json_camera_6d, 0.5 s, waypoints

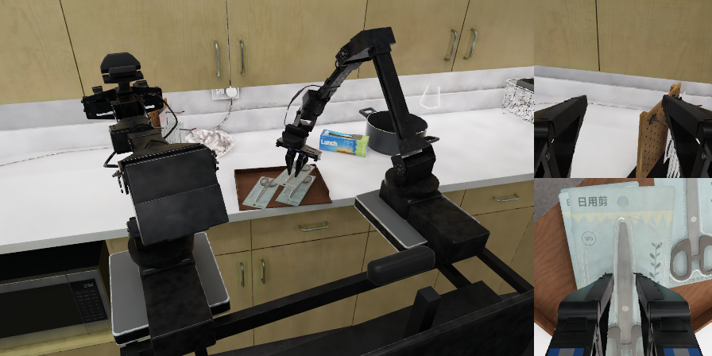R 88 -17 1302, -20 88 44, -87 -37 33, 18. L -327 -194 847, -43 -51 74, 90 -22 37, 65. Camera 747, 0 -85 -53
{"right": {"position": [0.088, -0.017, 1.302], "rotation": [-0.445, 0.314, -0.839, -0.872, -0.365, 0.325], "gripper": 0.018}, "left": {"position": [-0.327, -0.194, 0.847], "rotation": [0.026, -0.828, -0.560, 0.902, -0.222, 0.370], "gripper": 0.065}}

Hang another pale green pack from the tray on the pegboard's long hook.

{"right": {"position": [0.026, -0.070, 1.243], "rotation": [-0.501, -0.169, -0.849, -0.577, -0.666, 0.473], "gripper": 0.012}, "left": {"position": [-0.327, -0.194, 0.847], "rotation": [0.027, -0.829, -0.559, 0.902, -0.221, 0.370], "gripper": 0.065}}
